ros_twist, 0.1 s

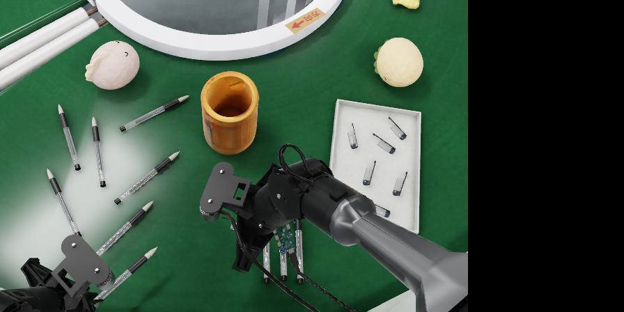R 285 -38 65, 11 28 -95, -94 33 -1, 12. L 169 182 67, 27 -25 -93, 70 72 1, 5. Camera 7 -9 850, 45 -1 -89, 0 -100 2

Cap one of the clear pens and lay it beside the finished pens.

right_twist: {linear: {x: -0.045, y: 0.081, z: 0.006}, angular: {x: 0.01, y: 0.05, z: 0.70}}
right_gripper: {position: 0.000}
left_twist: {linear: {x: -0.034, y: 0.033, z: 0.007}, angular: {x: -0.01, y: 0.02, z: -0.17}}
left_gripper: {position: 0.000}
